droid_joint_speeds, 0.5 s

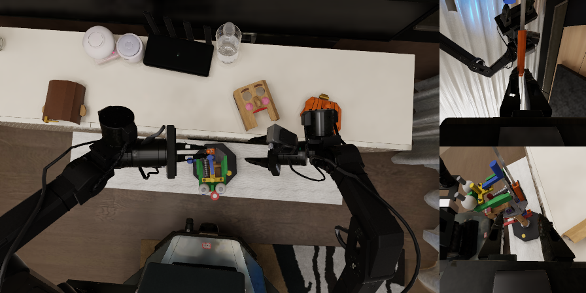R joints 13 111 -100 39 56 -51, 413 -108 190, -6 92 -39, 92 -11 -39, 44. L joints -33 99 -89 4 -44 -140, 399 1 298, 10 -96 -26, 99 10 3, 9. Camera 384 -34 870, 5 1 -100, 8 -100 -1

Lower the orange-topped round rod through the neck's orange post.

[0.00, 0.00, 0.00, 0.00, 0.00, 0.00, 0.53, 0.02, 0.03, 0.10, -0.12, -0.02, 0.01, 1.00]
